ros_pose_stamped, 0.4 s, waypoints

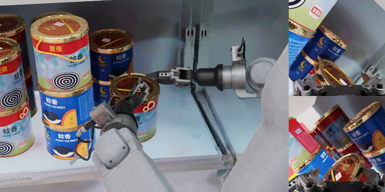R 537 -150 169, 88 47 -11, 30 -71 -63, 88. L 555 -68 170, 57 -81 -11, -59 -50 63, 88. Camera -104 727 819, 51 -67 -55, -80 -60 0
right_pose: {position: {x: 0.5370, y: -0.1498, z: 0.1692}, orientation: {x: -0.742, y: 0.075, z: -0.553, w: 0.372}}
right_gripper: {position: 0.0881}
left_pose: {position: {x: 0.5550, y: -0.0683, z: 0.1704}, orientation: {x: 0.738, y: -0.097, z: 0.454, w: 0.490}}
left_gripper: {position: 0.0880}

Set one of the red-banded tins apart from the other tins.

right_pose: {position: {x: 0.5272, y: -0.1356, z: 0.1943}, orientation: {x: -0.730, y: 0.065, z: -0.556, w: 0.391}}
right_gripper: {position: 0.0849}
left_pose: {position: {x: 0.5350, y: -0.0960, z: 0.1959}, orientation: {x: 0.724, y: -0.104, z: 0.453, w: 0.510}}
left_gripper: {position: 0.0853}
